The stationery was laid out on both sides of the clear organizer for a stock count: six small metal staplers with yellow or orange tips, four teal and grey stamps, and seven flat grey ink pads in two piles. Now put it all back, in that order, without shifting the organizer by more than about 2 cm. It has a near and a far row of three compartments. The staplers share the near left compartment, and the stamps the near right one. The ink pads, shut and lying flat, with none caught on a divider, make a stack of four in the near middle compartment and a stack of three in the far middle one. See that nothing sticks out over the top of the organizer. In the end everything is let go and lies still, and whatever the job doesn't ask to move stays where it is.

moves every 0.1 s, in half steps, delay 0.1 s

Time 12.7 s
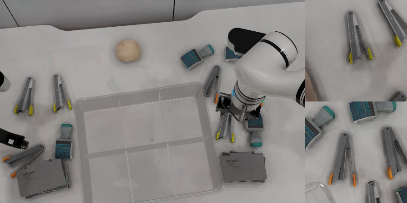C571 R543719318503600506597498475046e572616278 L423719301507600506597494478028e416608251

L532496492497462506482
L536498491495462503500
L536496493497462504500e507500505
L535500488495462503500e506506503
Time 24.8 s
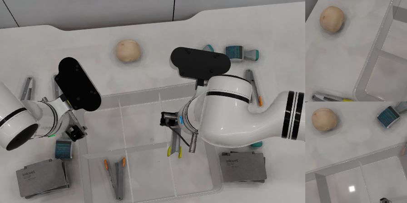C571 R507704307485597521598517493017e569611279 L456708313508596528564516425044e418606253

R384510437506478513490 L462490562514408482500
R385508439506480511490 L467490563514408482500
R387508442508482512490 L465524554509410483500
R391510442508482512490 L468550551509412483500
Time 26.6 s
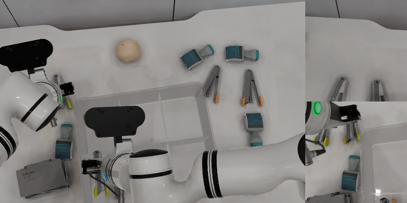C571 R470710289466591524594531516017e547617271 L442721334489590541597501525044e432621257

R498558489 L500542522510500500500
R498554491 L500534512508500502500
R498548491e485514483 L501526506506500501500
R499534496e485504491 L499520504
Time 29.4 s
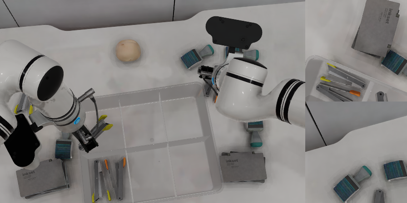C571 R534715341504590544599504484052e567612279 L466706299508600495438509578017e432617258

R501512496 L547508426458408498490
R495502495 L545514427460412498490
L544516429460414496490
L527516446470434498490
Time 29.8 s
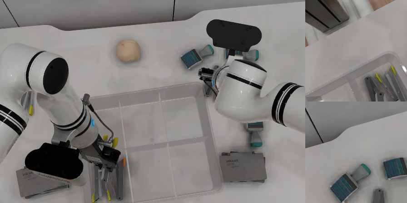C571 R535718341504590543598504483052e566614278 L475708285521595476404525516017e436621258

L515514462480458500490
L507508483490480500490
L503502493e494496499
Le494492501
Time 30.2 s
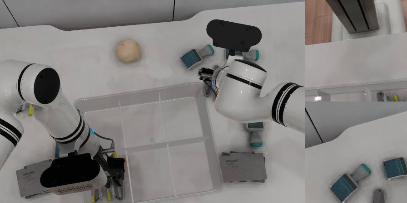C571 R535718341504590543598504483052e566614278 L478710278528591470404525487017e435625256

L501498504
L501498504
hold
hold
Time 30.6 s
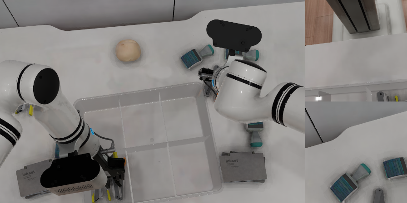C571 R535718341504590543598504483053e565615278 L478710278528591470404525487017e435624256

hold
R500520510504502501500 L500524498
R500540520507506503500 L502548498
R503548517507504503500 L506558499
R504546511506500503500 L507556497
R505534507504500501500 L506538499
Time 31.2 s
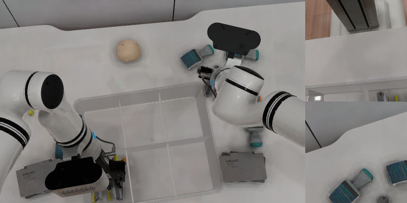C571 R535724345503588548598507481053e562620275 L478719279528591470404525486017e438627256

R504526503504502503500 L502524498
R498518502504500503500 L502510502502498500514
R503516505504500501500 L500504500500498500512
R503510505502500500460 L494502499500500500509
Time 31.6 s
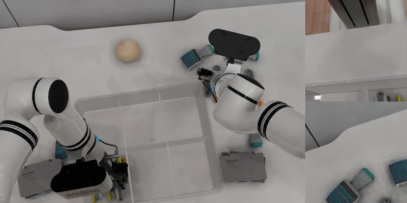C571 R535728347502586550598509481053e559625272 L479723278528591471404525486023e441628256

R502506498500500500460 L494500501
R502502500500500500466 L489474506504510501500
R504500501500500500484 L482452511508520502500
R504500501500500500489 L460452529522550500500
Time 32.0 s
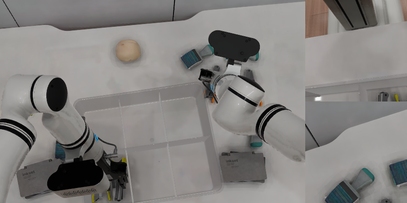C571 R535729347502586551598509481018e558626271 L478719279527592471404526492028e439627256

R504500501500500498489 L440462546533576498500
R507502503502500498489 L434464555537582497516
R509502506 L436462555537582497516
R514474492 L435472553539582497510
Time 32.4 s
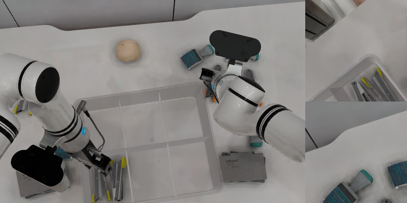C571 R536729348502586551598509481018e560625272 L468711288516597481416524549037e432621257

R520446481 L433484550539582497500
R530418483 L432500548537582499500
R533406486 L432510548535582501500e454484473
R508412471502496500490 L436516549531582506500e467486481
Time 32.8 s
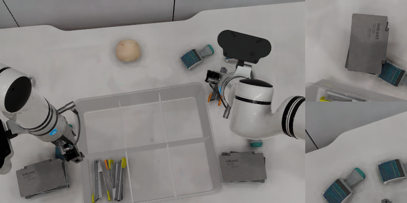C571 R538719342502586550598509481018e570615278 L456709298513599500466504594043e423617253

R488422459502494502490 L439516551531582510500
R440456444501488506490 L439518551527584519500
R407486433498484508490 L436520547525580527500
R387502423496482509490 L440516549525582531500
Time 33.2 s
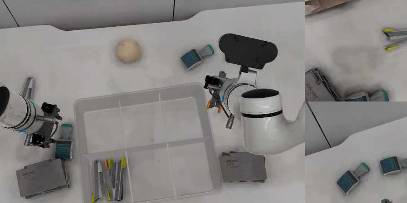C571 R532708332497586551598512486018e575605281 L444712309507599515530484594043e418616250

R387504423496482509490 L440518547525582531500
R390502426498484510490 L440518547525580531500
R390502424498484510490 L440518546525580531500
R389504422496482509490 L444518546523578529500
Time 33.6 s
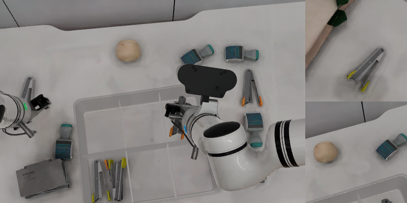C571 R510708318485586548598519496018e566607280 L433715319499595531583484553043e416616248

R389504422496482509490 L445518544523574527500
R390504424496484509490 L459512533517554519500
R390504424496484509490 L470508521512534512500
R394504425496484509490 L488504510505516505500
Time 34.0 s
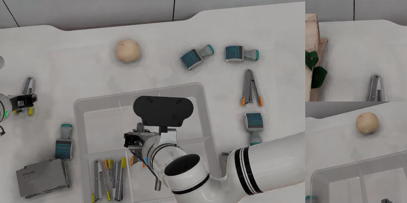C571 R488709303474586543597525507018e554611276 L423718328500589545600497505043e414618245

R398504425498484510490 L496504499
R427504445499488506490
R452504462497492504490
R480502486
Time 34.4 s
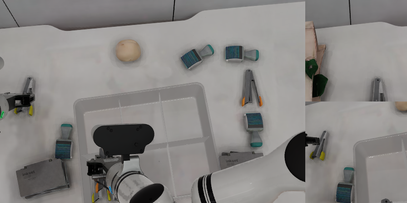C571 R471709291466585539594530515018e545614271 L422718328501589546600498501043e414618244

R491500494
hold
hold
hold
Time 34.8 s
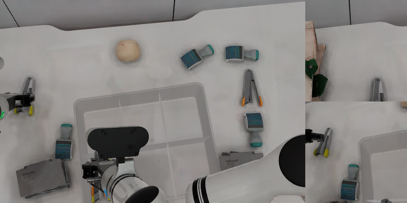C571 R469710290465585539594531516018e543615270 L422718328501589546600498501043e415619244

hold
R499520496 L505518517506500501500
R499540494 L510534534510502502500
R502546492500500500490 L516540534510502502500
R499540494 L517538530510500502500
R501528496 L511532518508500502500
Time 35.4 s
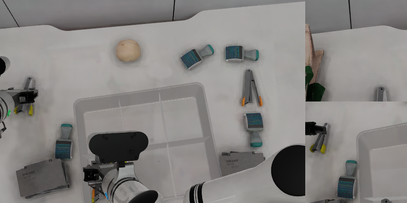C571 R469716289465585539594531516018e542618268 L422724334499586551600501501043e420624246

R502520498 L510524510506500501500
R502508502502500502514 L507516507
R502502502502500500512e492488500 L505514507504502501500
R502500502500500500509e489484502 L503508507504500501463
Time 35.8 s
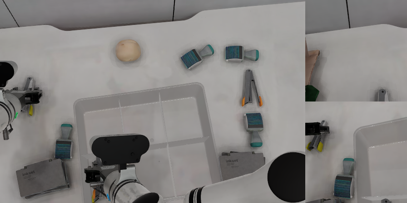C571 R469720289465585539594532516024e542621267 L423729336498584554600502500043e425629247

R498496508 L500504500502498500463
R516476513500504498500 L498500500500500502475
R530454514 L498500500500502500489
R567452533500504492500 L494500499500500502489
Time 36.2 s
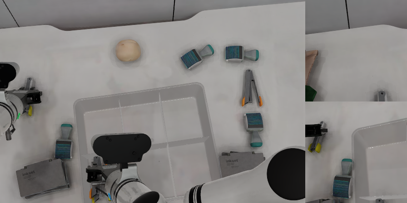C571 R471717289465585539594531515029e543617269 L423730336498583555600502500018e426629247

R604462551500506488500 L492502498500498502489
R622464562500508488535 L501478496498494500490
R576478539500506492535 L503474494499490496490
R576478541500506492523 L498454498500490500490
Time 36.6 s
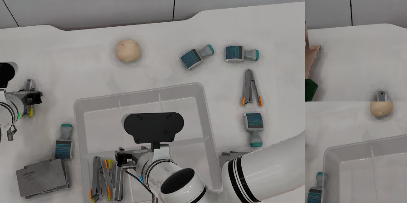C571 R488709297472588539596525513049e554608277 L424728335497584554600500505018e425628247

R593474536498504491506 L517460473490456486490
R574480537500506492500 L518470479492466490490
R574478539500506492500 L530470473490456486490
R596484539498504491500 L546466454485426473490
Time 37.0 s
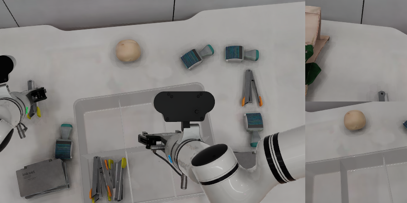C571 R503705303478590539598519510063e564601281 L428722331492587548594491532018e421623247

R626490557498508487500 L566462445481422470490
R626510555498510487500 L562464441479418470490
R618524553498510487500 L562464443480418468490
R617542547496508487500 L562464443480418468490
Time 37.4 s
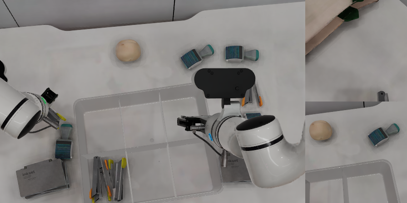C571 R525706312487592538599511507063e576596282 L439715319489595529554481582018e423622251

R613548546498508489500 L560464442479418470490
R608550541498508489500 L560470442478418475490
R604548540498508489500 L562476443479416480490
R577534533499508494500e528526491 L562484441478414488490
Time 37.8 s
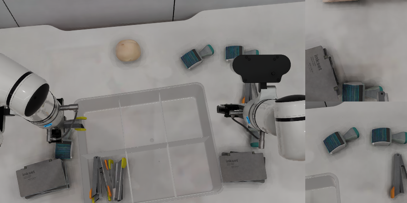C571 R547715322496593537600503504063e584599281 L451708307497599510489489599018e427621254

R554522525499506496500e522520494 L560490440477414493490e533498521
R524512511 L562498443474416499490e544498525
R510504502 L560504444471416503490
R501502496 L564506443471416505490
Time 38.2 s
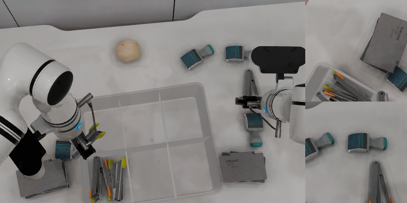C571 R556718326500593537600500501063e587602280 L463707295500600491429506570018e435621258

L564508441471416505490
L560508442471418505490
L554510443471420505490
L538506461479442504490
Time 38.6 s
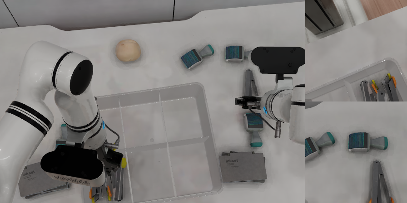C571 R556719326500593537600500501063e587602280 L475708283509596473401512510018e443624259

L523506474487462504490
L509504487493480503490
L503502494
hold
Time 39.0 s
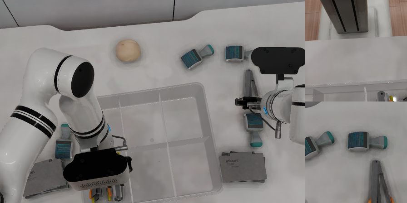C571 R556719326500593536600500501063e587602280 L479709279514594467402510485018e445626259

hold
hold
R502520509504500501500 L500518500
R503540517508500502500 L500538500502502500490
R501546516508500502500 L500544500
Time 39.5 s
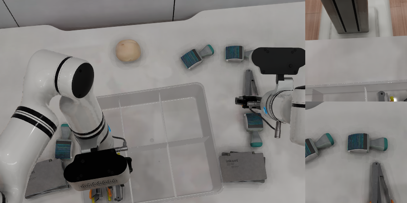C571 R556721328500592539600500501063e587604279 L479712279514593468402510485018e446627259

R495542513507498503500 L500540500
R496530509506498501500 L498528500
R501524504504500501500 L500516502
R497516506504500501500 L498508502500500500514
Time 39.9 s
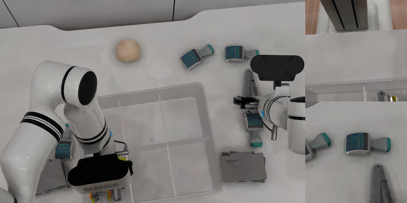C571 R556728330498590543600501501063e586612278 L479718278514594468402510485018e448628258

R499514504504500501500 L498502502500500500512
R497508504504500501460 L496500499500500502509
R500502502502500500460 L496500499
R500498502500500500461 L489480502504512499500
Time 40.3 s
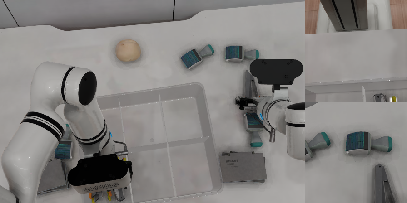C571 R556730331498589545600502501042e586614277 L479719278514593467402510485028e448628258

R500498502500502500480 L485460505509524496500
R500498502500500500484 L469468510522552490527
R500498502500500500484 L460486515532576484527
R499498504500500500484 L457494514534582482517
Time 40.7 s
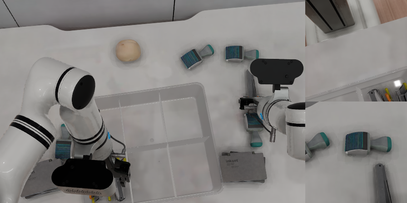C571 R557730331498589545600502501030e586614277 L477713280512596475403516517045e441628256

R501496506 L456492516534580482500e421490466
R502474509501488494490 L458492516534582482500e418484462
R500452508500476490490 L458488518536580482500
R501452518498446479490 L456490516536580484500
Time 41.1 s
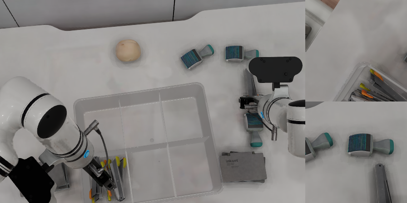C571 R556727331498589545600499507030e586611278 L470711284515599492437516576054e426627249

R501462527498420469490 L453492513535582486500
R496464532498416467490 L452492515536582493500
R490466531497422471490 L454492516537580499500
R487474524499456485490 L470496506520544502500
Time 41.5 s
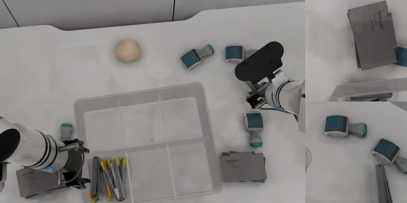C571 R557721334495592539576478561030e582601281 L463708287523597506498494600054e414624239

R497480518497456483490 L470496506523544507500
R504488509497462483490 L483496505520536504500
R508488512496452481490 L470496508525544507500e471476472
R505482515496422469490 L467498512538570513500e465474461
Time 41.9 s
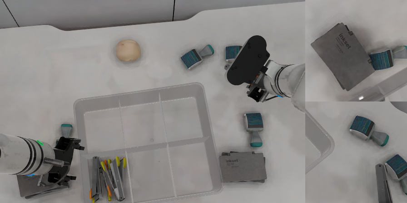C571 R555717338493593535547472584030e581599281 L458707289524596515531478592054e409622234

R504476523497414465490 L460498515544576515500
R506476522497416465490 L459512510544578515500
R502476519497416465490 L459520510546576515500
R508472524499414463490 L464532509544572513500
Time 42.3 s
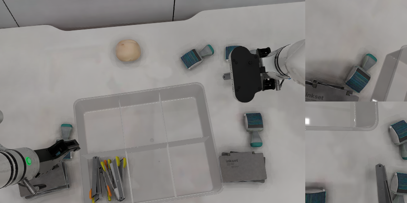C571 R556712342497595530478470593030e581601281 L452708293528591531579460546054e403618225

R508470530499414461490 L468536510539566512500
R506482520500454478490 L477524506521534506500
R497474524513458474490 L486514508514520503500
R497460534526434460490 L489516506517528505500
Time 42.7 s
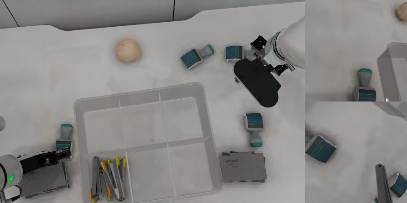C571 R558707347505595532430481569030e577601281 L447713295535585539592462501054e402619218

R497452548541436455490 L489512504510514502500
R496468532534464474490 L498506498
R488476522531464475490
R493480523528472481490e498508500
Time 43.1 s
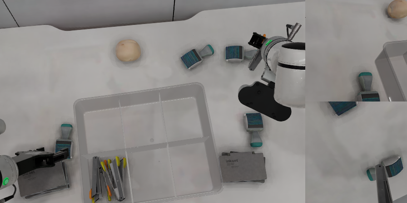C571 R559700354513582556408488538030e573594282 L446715296537583540592463490054e402621216

R493504527536464472490e505558497
R496514520530476481490
R497534516538466473490
R492530529541468477490
